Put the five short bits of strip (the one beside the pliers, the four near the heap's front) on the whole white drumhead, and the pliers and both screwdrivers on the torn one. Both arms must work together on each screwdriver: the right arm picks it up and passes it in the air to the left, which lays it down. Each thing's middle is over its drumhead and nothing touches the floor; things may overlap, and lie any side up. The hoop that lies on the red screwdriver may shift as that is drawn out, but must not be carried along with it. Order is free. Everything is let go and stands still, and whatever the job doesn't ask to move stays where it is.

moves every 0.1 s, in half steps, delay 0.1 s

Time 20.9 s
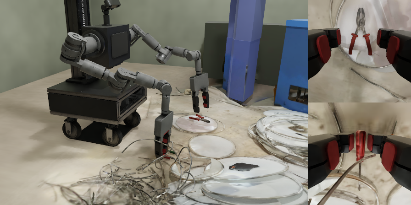C520 R512730641495600502547501588044e454595634 L597704781513599496423507436106e527593825

R502502499
R500504500
R500504500
Re503496486
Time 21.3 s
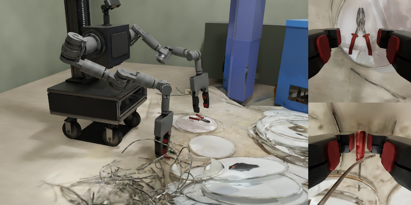C520 R512730641495600502547500588042e454595634 L597704781513599496423507436106e527593825

R502504499e505494483
R502504499e506494481
R497506499
R501504497
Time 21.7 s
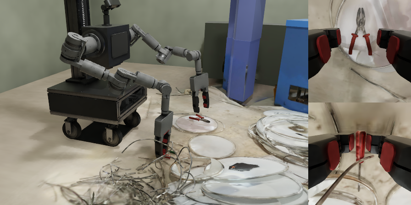C520 R512731642496600503546500589039e454595633 L597704781513599496423507436106e527593825

hold
R502504499
R500504500e506494492
R500500500
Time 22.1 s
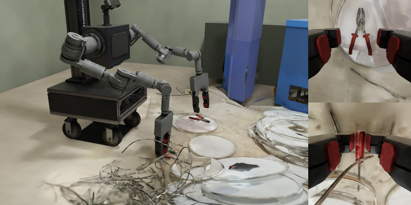C520 R512731642496600502546500589039e455595633 L597704781513599496423507436106e527593825

R500500500
R500500500
R500498500
R500498500
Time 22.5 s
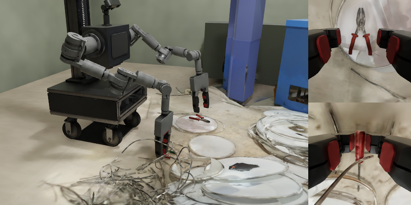C520 R512731643495600503546500589040e455594633 L597704781513599496423507436106e527593825

hold
R500500500500500500485
R499500498500500500484e500504477
R499502498500500500495e499504473
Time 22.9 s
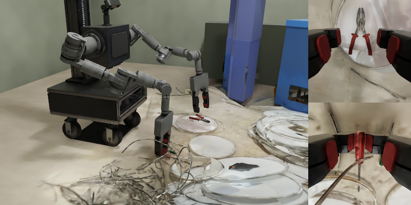C520 R512731643495600502546500589021e455594633 L597704781513599496423507436106e527593825

R501504496499500498490
R503506501500500500496
R500508500
R499506503
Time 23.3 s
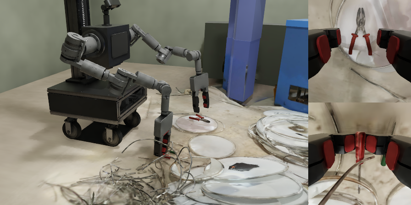C520 R512732641496600502547500588003e455594632 L597704781513599496423507436106e527593825

R499506503
R501504502
R501504502
hold
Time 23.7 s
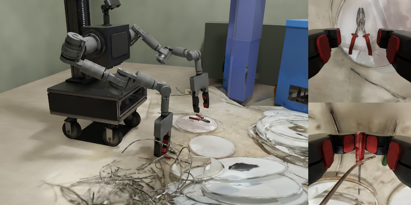C520 R512732641496600502547500588003e455595633 L597704781513599496423507436106e527593825

hold
hold
hold
R494500502509500501498
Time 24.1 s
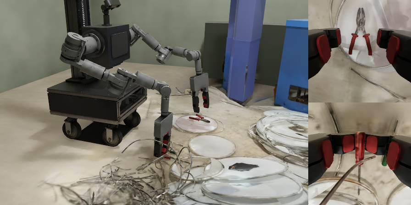C520 R512732642496600503546499589003e455595628 L597704781513599496423507436106e527593825

R493496505515500501498
R482492509515500501498
R471490513514500503498e493502396
R469486507508500506498e491502444
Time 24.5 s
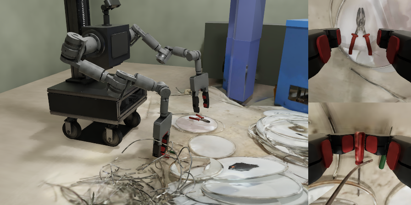C520 R508731644494599514546490588003e454595618 L597704781513599496423507436106e527593825

R464486513506500506498
R460486519506498506498
R459486523506498506498
R463486515505500507498
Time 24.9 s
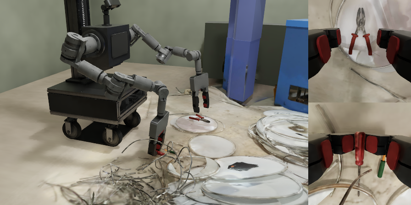C520 R499728649489598518546489588003e452595609 L597704781513599496423507436106e527593825

R463486515505500507498
R480492509e486514486
R496498501e490514495
hold
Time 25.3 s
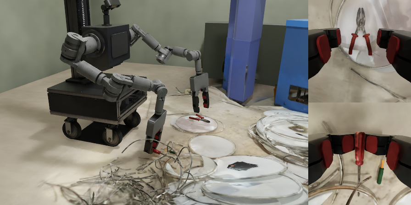C520 R495727650486597520546488588003e451596606 L597704781513599496423507436106e527593825

hold
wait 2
R500508500498500494498
R498516501496500489498
R497520499496500489498
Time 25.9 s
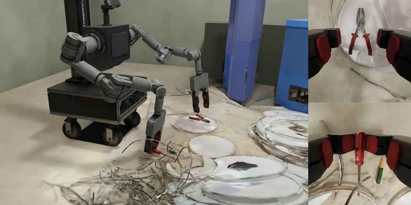C520 R495728651490598519546487588003e448598603 L597704781513599496423507436106e527593825

R501520496494502489498
R489514504497502492498e470528481
R474508511498500494498e468532482
R465506515
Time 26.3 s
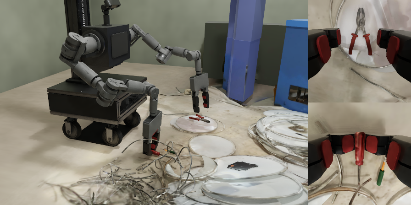C520 R493732652497599516546487588003e443602598 L597704781513599496423507436106e527593825

R464502517
R464500517
R465502515
R481502507
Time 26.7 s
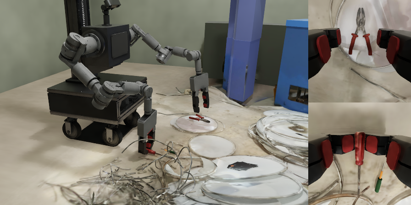C520 R485731656497599517546486588003e439605595 L597704781513599496423507436106e527593825

R496500499
hold
hold
hold
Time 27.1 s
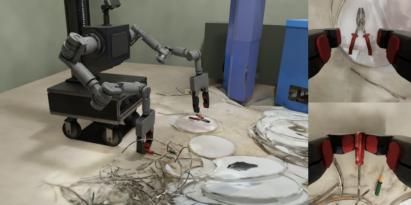C520 R484732657497599517545487588003e439605595 L597704781513599496423507436106e527593826

hold
R477484513505500509498 L482486479496508501500
R455468523509498518498 L462472458494518500500
R449458529508498523498 L446464445494524500500
R449452531508498523498 L441456436491528499500
R478424527500498519498e534480537 L436456434489530500500
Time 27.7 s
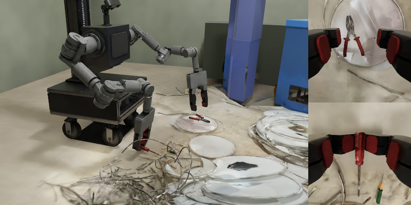C520 R474724661482596522546489588003e443601598 L588695768513598488414505449106e526594829

R505400520491498516498e553464560 L437456436490530501500
R533400526493482505498 L436454434492530501500
R547410530496464495498 L438454433492530501500
R559442528502446482498 L438454433490530501500
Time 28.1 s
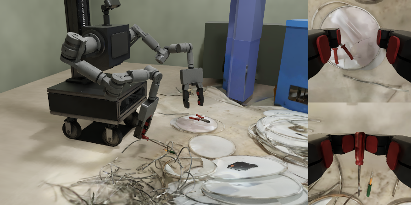C520 R481702667477596514529494595003e452594608 L571685753507597478404501473106e525594831

R564470530510434473498e508498527 L437454431489528500500
R568480529513432470498e496516512 L439454430489528500500
R566482525512432468498 L437454431492530501500
R566482525512432468498 L438454433491530499500
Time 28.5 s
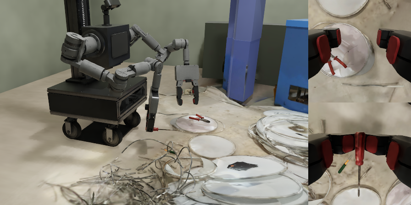C520 R493698672490599513482486597003e455592612 L560676740502596471400500491106e526593829

R567482527513432470498 L437454431489530500500
R569482526513432470498e489518493 L437456431490530501500
R568482524512432468498e485526495 L438456427490530501500
R567482527512432468498 L436472423491528499500
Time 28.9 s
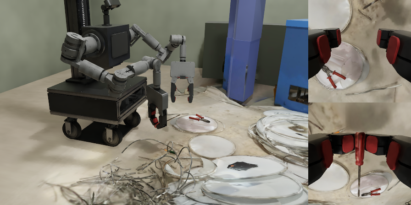C520 R510694678506597522427489568003e453593609 L545666722494593463401500517106e528592820

R567482527513432470498 L436488421491526499500
R554486521510446475498 L439504420492524501500
R541488515508460480498e495512504 L442518416494522500500e485526440
R522494507503480490498e495516515 L452520432494516500500e481528447
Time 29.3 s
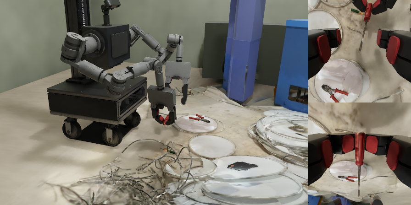C520 R520691681512594531407499538003e452594607 L533666707488591460405501532106e527593812

R507500502 L463516450496512499500
L483508476498506501500
L498502494
hold
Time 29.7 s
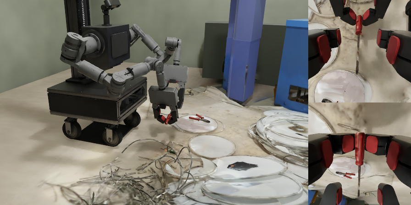C520 R521691682512594531407500536003e452596608 L528668700485590459407502537106e525597805

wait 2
L496524489500500500468
L492548477500500500468
L491560474
L491560469499500498507
